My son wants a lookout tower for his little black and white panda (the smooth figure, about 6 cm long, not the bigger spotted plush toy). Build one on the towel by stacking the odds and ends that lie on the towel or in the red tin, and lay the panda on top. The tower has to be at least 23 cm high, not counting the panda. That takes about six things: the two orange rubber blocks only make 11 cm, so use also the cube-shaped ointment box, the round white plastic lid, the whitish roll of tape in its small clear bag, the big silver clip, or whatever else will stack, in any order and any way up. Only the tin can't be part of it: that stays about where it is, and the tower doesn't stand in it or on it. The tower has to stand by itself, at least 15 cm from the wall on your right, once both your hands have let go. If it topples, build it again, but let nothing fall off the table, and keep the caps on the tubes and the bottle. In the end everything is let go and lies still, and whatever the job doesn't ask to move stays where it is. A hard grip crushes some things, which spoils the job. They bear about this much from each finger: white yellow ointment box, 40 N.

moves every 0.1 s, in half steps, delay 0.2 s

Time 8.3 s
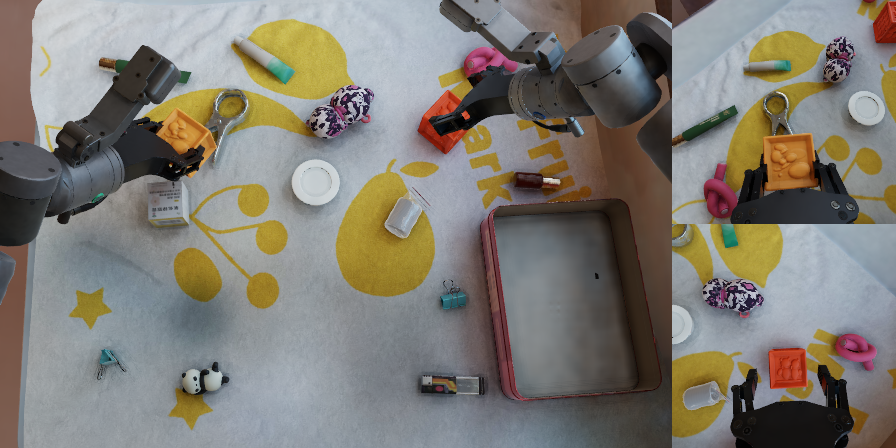C576 R544691339465588533568500573072e609614251 L459689327537577552581500442046e403642221

L506510511498494499500e504502511
L504508511500494500500e499498511
L501508512
L507510510500496500500
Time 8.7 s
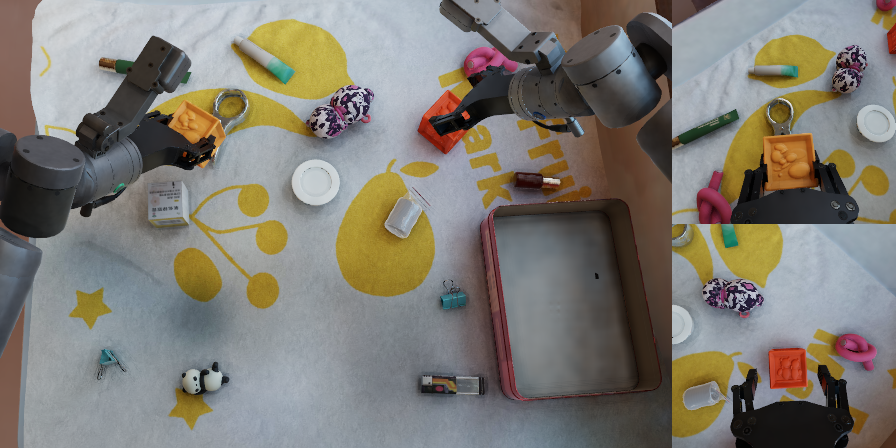C576 R544691339465588533568500573072e609614251 L460691330535577554584500446046e406645223

L506508511
L507508510500496500500
L504508511500494500500
L504506506
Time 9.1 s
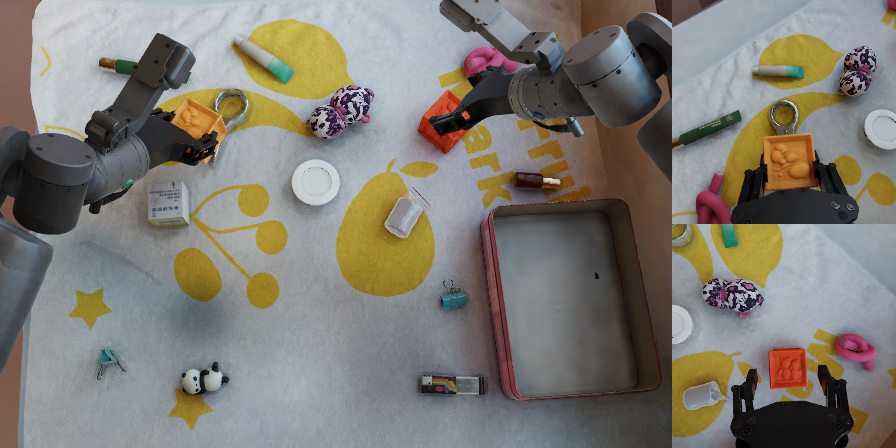C576 R544691339465588533568500573072e609614251 L461693332533577555586500449046e408646224

Le496496505
hold
hold
hold
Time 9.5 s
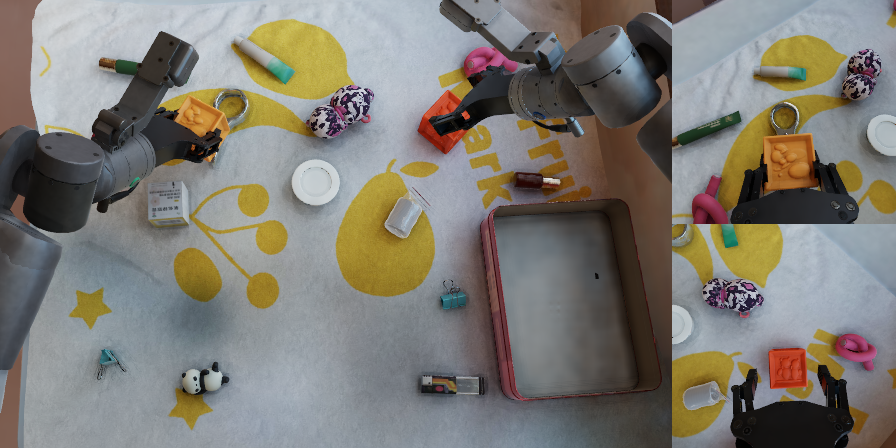C576 R544691339465588533568500573072e609614251 L461694333532577556587500450046e409646225

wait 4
R500508500 L509500513
R500518500 L516500527
R499532497 L526500543
R497536497 L529500547
